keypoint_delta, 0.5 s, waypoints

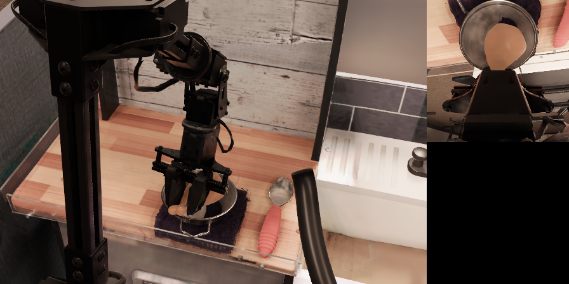R -34 498 457, -18 91 -37, 90 -1 -44, 18. Camera 560, 0 66 75, 100 0 0

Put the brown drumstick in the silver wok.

R497503509509490474479490490
